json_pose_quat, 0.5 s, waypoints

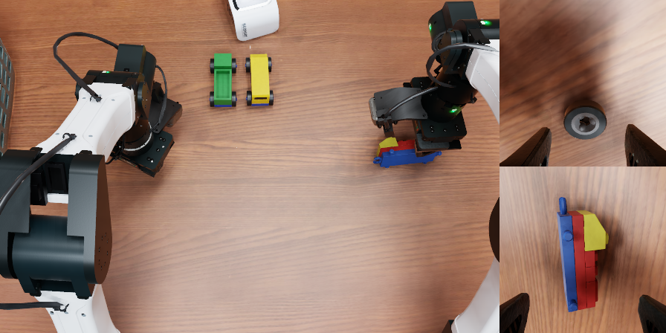R 364 -244 91, -5 4 -100, 100 4 -5, 70. L 350 211 30, -2 0 -100, -47 -88 0, 44. Camera 24 60 916, 33 -3 -94, -4 -100 2
{"right": {"position": [0.364, -0.244, 0.091], "rotation": [0.033, -0.692, -0.721, 0.003], "gripper": 0.070}, "left": {"position": [0.350, 0.211, 0.030], "rotation": [0.001, 0.970, -0.244, -0.008], "gripper": 0.044}}

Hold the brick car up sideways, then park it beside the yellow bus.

{"right": {"position": [0.382, -0.247, 0.087], "rotation": [0.091, -0.672, -0.728, 0.100], "gripper": 0.072}, "left": {"position": [0.350, 0.211, 0.029], "rotation": [0.001, 0.970, -0.244, -0.009]}}
